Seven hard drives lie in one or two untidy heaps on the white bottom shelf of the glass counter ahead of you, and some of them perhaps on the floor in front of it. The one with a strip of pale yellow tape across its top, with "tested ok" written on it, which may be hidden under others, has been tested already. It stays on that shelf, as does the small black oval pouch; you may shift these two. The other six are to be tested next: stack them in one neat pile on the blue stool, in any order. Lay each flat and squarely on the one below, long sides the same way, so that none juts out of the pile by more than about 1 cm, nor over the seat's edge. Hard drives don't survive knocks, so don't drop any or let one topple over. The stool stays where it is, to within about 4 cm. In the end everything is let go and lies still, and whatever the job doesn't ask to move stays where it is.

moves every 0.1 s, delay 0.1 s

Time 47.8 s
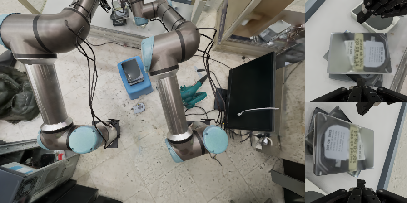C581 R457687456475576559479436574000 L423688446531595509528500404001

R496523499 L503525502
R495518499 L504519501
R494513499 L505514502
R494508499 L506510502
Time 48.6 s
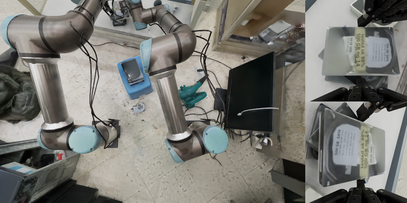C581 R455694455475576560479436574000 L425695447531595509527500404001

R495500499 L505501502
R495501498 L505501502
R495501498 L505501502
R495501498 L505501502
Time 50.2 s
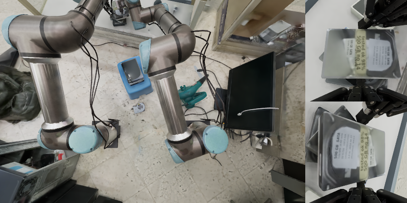C581 R454693455477577560479436574000 L426694447530595508528499404001

R494495498 L507494502
R494495498 L507495502
R493495498 L507495502
R494495498 L507495502
R494495498 L507495502
R494495498 L507495502
R494495498 L507495502
R494495498 L507495502
R493495498 L507495502
R496491496 L510491501
R500487494500500501500 L513487499501502499500
R508485489500502501500 L521485496501504499500
R515484485500504501500 L528484493501506499500
R526486479500507501500 L538486489501509499500
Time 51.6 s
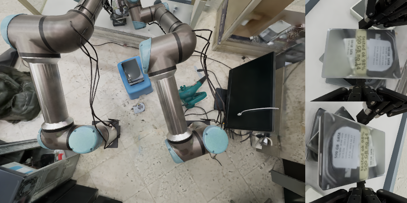C581 R455691454477577560480436574000 L427692446530595508527499404001

R534487474500510501500 L546488486501512499500
R544491468500514501500 L555491483501516499500
R552493463501517500500 L562494482501520499500
R558495460501521500500 L569496482501523499500
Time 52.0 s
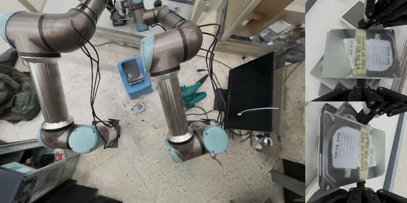C581 R464689448482577561486436576000 L435690443531595506519500402001

R563497458501524500500 L574498482500526499500
R566498458501526501500 L578499483500527499500
R569499459501526501500 L582500484500528499500
R571499462501524501500 L585501485500526498500
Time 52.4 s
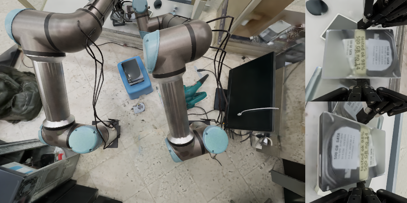C581 R479690438495577564501436577000 L449690439531595500499500400001

R573500464501522501500 L587503484500524498500
R574499470501516501500 L589504484500518498500
R576500474501510501500 L590504483500512499500
R577500480501505501500 L590504483500507499500
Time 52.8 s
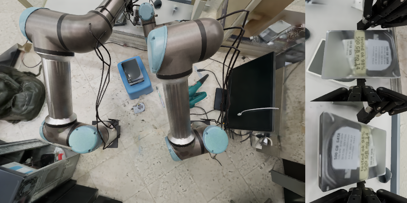C581 R497691429507577564515436575000 L468691435531595494480500402001

R578500484 L590504484500504499500
R577502488 L589507486
R576504491 L589509489
R569511494 L581516491
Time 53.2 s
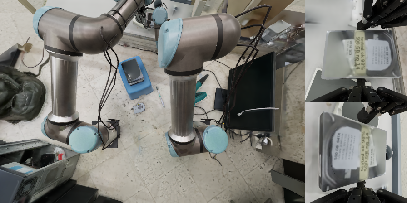C581 R517692425509577563518436575000 L487692432531595493476500403001

R562517496 L574522493
R546524498 L558528495
R533529499 L545533496
R520531500 L532533496
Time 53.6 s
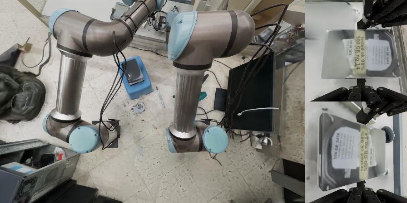C581 R532696423509577564518436574000 L503697430531595493476500403001

R510529500 L522531497
R503523500 L515524497
R500517501 L512519497
R497512501 L509513498
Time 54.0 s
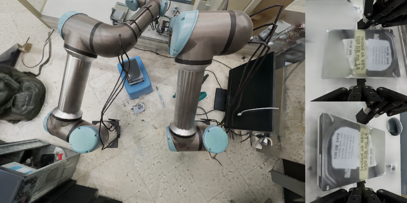C581 R537704423509577564519436575000 L508704430531595493476500403001

R497508501 L509509498
R496505501 L508507498
R496504501 L508505498
R496502502 L508503498
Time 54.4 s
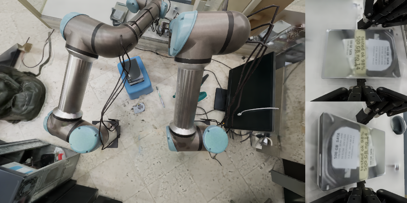C581 R537706423509577564519436574000 L508707430531595493476500403001

R496501502 L508502498
R496500501 L508501497
R496500501 L508501497
R495500500 L507501497
R495500500 L507501497
R495500500 L507501497
R495500500 L507501497
R495500500 L507501497
R495500500 L507501497
R495500500 L507501497
R495500500 L507501497
R495500500 L507501497
R499500500 L504501498
R502500499 L501501498
R505500498 L498501499
R507500497 L496501500
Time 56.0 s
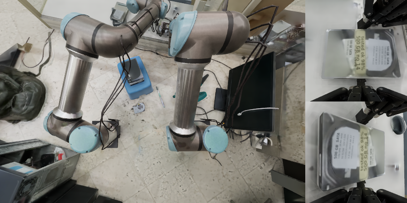C581 R537707423509576564518436574000 L508708430531595493476501403001

R509500497 L493501500
R511499498 L490501502
R511490499 L490494502
R509482500 L493486501
